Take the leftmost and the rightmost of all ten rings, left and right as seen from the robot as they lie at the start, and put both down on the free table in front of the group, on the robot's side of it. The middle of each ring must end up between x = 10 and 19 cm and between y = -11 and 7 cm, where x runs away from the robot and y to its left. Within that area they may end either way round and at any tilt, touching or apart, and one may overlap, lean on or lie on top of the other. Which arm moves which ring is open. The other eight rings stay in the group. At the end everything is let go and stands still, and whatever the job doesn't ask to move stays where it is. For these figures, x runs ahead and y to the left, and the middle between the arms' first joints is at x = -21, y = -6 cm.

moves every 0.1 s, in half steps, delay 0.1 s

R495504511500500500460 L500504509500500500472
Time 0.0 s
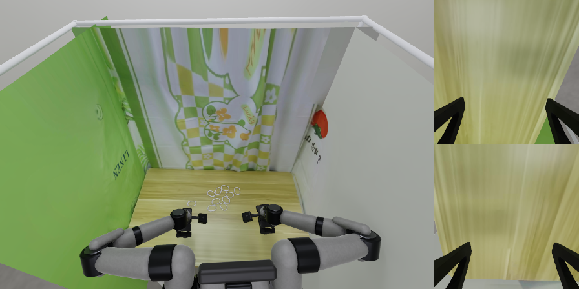C546 R554759360501600502496498600089e609671307 L457760356498600502507502400089e408672298

R494508526500500500460 L503508517500500500472
R485516546500500500460 L503514530498502499484
R478520565500500500471 L506518543
R480514546500500500487e477514538 L505512531
R479514543e476514537 L509514531e512506526
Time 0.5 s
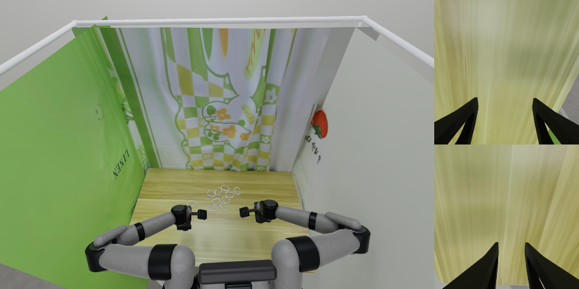C546 R551762367501600502496498600029e607676313 L456762362497600502508502400059e409675302

R477516558 L509518542e516512532
R471518566 L509518551
R467518564 L513520551
R469522565 L511524552497504496500
R471520564 L507524550
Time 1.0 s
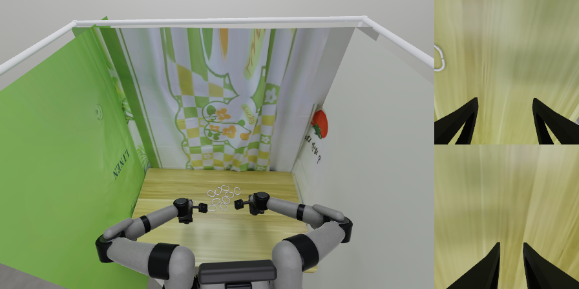C546 R545767381502600501496499600025e599682324 L456767374497600501507501400059e413679310

R470520563 L508522553
R469520565499498502500 L510524554
R470520563 L510524549
R468520562 L512524550
R467522564 L510524554
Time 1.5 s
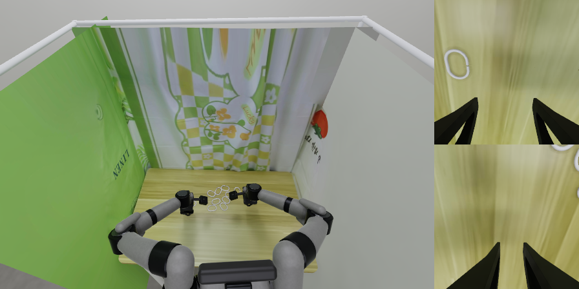C546 R539773397502600501496499600025e589689333 L456773387498600501507501400059e418686317

R469520560499500502500 L511522552499502497500
R468518558 L511522545
R471518555 L510520538
R473516547 L511518532
R479512534 L510514525499504497500
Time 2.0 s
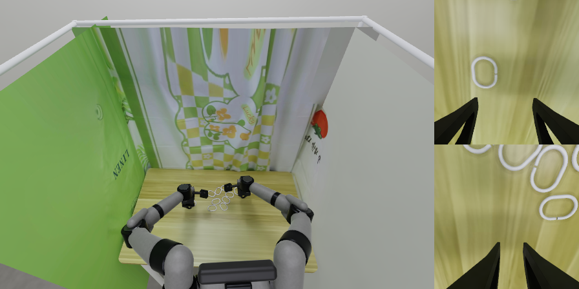C546 R533778412501600501496499600025e576695341 L456777399498600501507501400059e424692324

R483510527 L508510520
R486508524 L506510516
R489508519497500501500 L506508514
R490506515 L508506511
R493506514 L507506508
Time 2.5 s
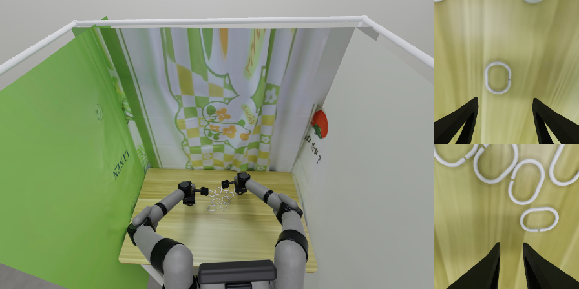C546 R530780419501600501496499600025e568698344 L456779404499600500506500400059e428694327

R496504509 L506504505
R497504507 L505506504
R497504510 L504506506
R497504510 L505506509
R496504509 L507506508
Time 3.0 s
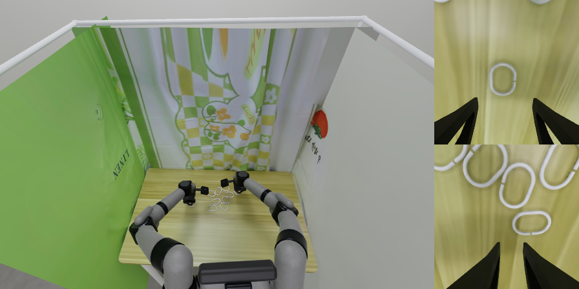C546 R529781421501600501496499600025e564698345 L456780406499600500506500400059e429695328

R497504505 L506504505
L506502501
hold
hold
hold
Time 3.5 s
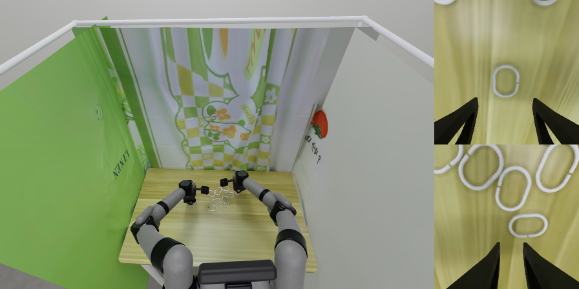C546 R528781422501600501495499600025e562698345 L457780407499600500505500400059e430695329

hold
hold
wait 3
R498512499 L500514500
R496524498 L497528501498502499500
R495532497 L496536498
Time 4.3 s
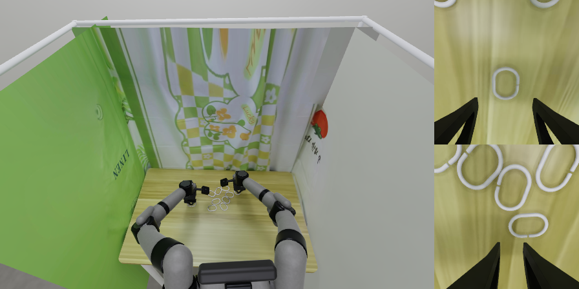C546 R528782422501600500496500600025e562699345 L457781407500600500505500400059e430696329

R496528500 L496532498
R496520503 L499522502
R496512503 L500512504
R496510503 L497510505
R499510502 L497512505
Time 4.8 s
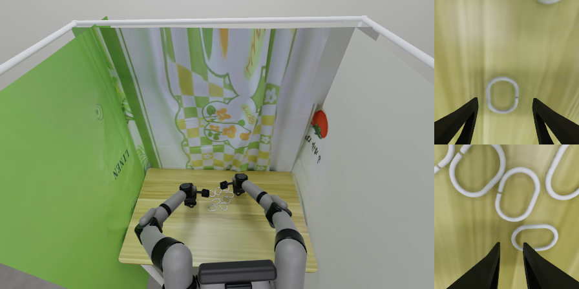C546 R528788422501600499496501600025e558702345 L457788406500600498504498400059e432700329

R501510503 L498514504
R501510503 L499512502
R498510504 L498510504
R496510503 L498510504
R497508501 L496508503
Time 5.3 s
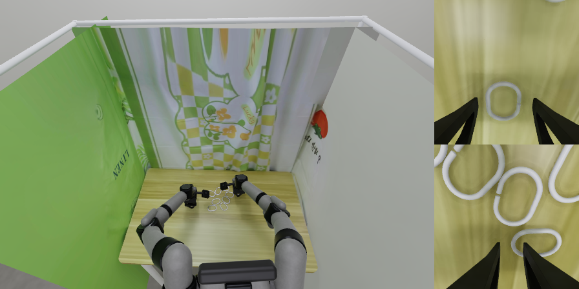C546 R528791422501600499496501600025e557703345 L457791406500600499504499400059e433701330

R499504502 L496504503
L496500505
R500498504 L496500503
R500498504
R500498504
hold
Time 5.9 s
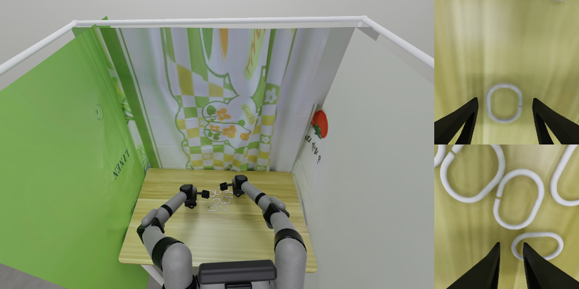C546 R528791422501600500496500600025e557703345 L457791407500600499504499400059e433702330

hold
hold
R500500500500500500483 L500502500500500500484
R500502500499500502483 L500504500500500500483
R500502500499500502483 L498502499500500500473
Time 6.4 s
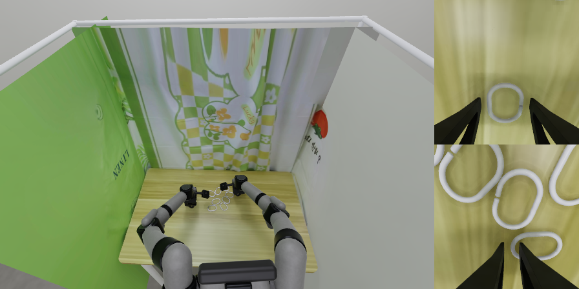C546 R528791422500600500496500600011e557703345 L457791407500600499504499400048e433702330

R500502500500500500493 L503502499500502500484
R498502499500500500495 L503502499500502500490
R499502497500500500495 L501502498500500500490
R501502498500500500495 L501502498500500500490
R501492498 L500492500
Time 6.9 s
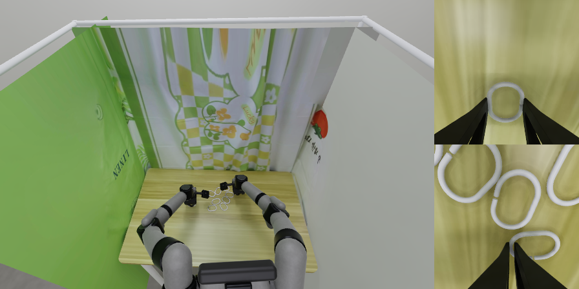C546 R527791422500600500496500600005e557703345 L457792407500600500504500400037e433702330

R500482500 L500482500
R501468498 L503466499
R503456499 L503454499
R502456501 L497454501
R504462500 L498462499
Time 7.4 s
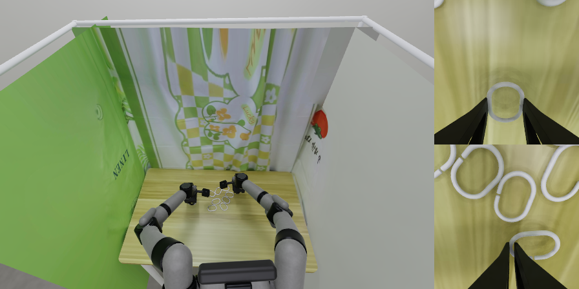C546 R527786422500600501495499600005e560701345 L458786408500600501502501400037e432699329

R504480497 L498480495
R504492497 L501494494
R503500495 L501498494
R501502494 L503498495
R500500496 L503498495
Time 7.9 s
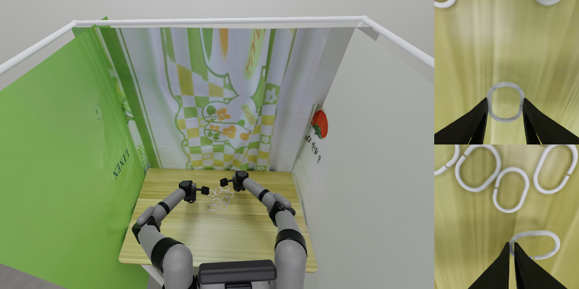C546 R528782423500600501495499600005e562699345 L457782408499600501502501400037e431697329

R498500495 L503498495
R500500496
hold
hold
hold
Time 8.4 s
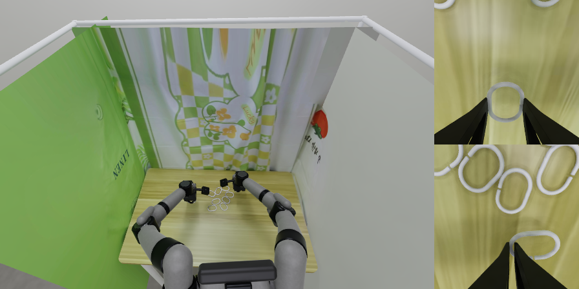C546 R527782422500600500495500600005e562699345 L457782407500600500503500400037e430696329

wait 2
L507500490500504500490
L517498479500506500490
L529498463500510500490
L539496452503512499490
L540496448503510499490
